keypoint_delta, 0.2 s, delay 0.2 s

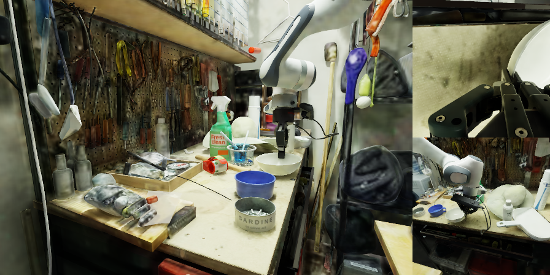R 263 206 780, -11 95 -31, -45 -32 -84, 5. Camera 253, 0 17 99, 100 2 0

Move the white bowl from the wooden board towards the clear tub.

R492508509506511528481491476
